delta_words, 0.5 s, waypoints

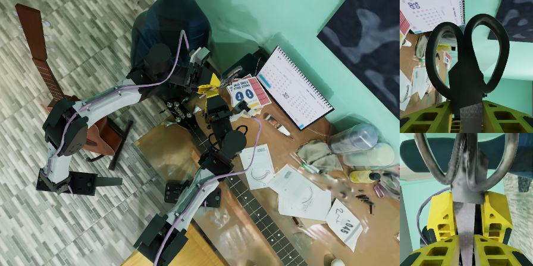R 29 804 249, -33 4 94, -8 99 -7, 12. L 46 811 282, 96 6 -27, 8 -99 7, 25. Camera 1044, 0 99 17, 100 0 0

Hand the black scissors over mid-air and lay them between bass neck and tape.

R right 2 near 2 tipaway 0 open 20 L down 2 tipnear 1 tipleft 1 close 25
